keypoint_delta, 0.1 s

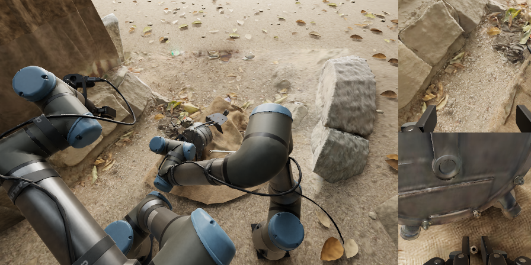R -64 935 553, 39 86 31, 66 -3 -75, 17. L -368 518 475, -5 87 49, 100 1 7, 88. Camera 964, 0 79 62, 100 0 0

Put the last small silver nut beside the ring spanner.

R502505502502500497496501504
